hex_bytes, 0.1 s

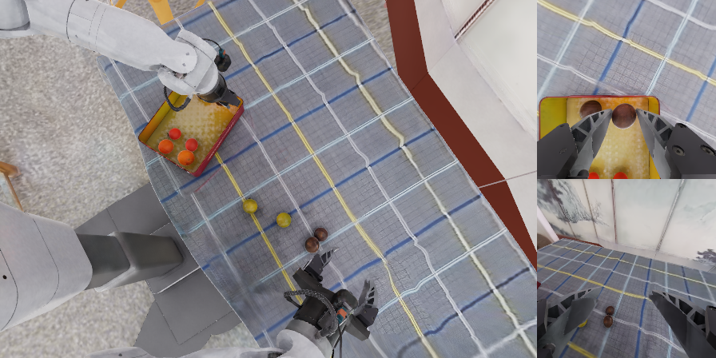R 146 632 -38, 56 56 61, 74 0 -68, 79. L -125 823 388, 13 97 19, 84 -1 -54, 37. Camera 878, 0 98 20, 100 0 0

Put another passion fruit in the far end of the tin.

8008008008008008000007F57F583481C7F47EF941
